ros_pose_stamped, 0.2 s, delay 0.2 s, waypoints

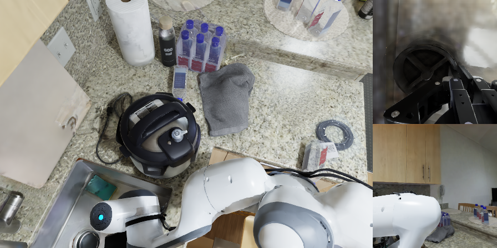R 662 -53 24, -16 -12 -98, 97 14 -18, 7. Camera 485 -5 1014, 11 -44 -89, -96 -27 1
pose: {position: {x: 0.6616, y: -0.0532, z: 0.0235}, orientation: {x: -0.649, y: -0.754, z: 0.099, w: 0.022}}
gripper: {position: 0.0069}

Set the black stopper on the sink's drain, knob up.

pose: {position: {x: 0.6616, y: -0.0532, z: 0.0635}, orientation: {x: -0.648, y: -0.755, z: 0.093, w: 0.023}}
gripper: {position: 0.0000}
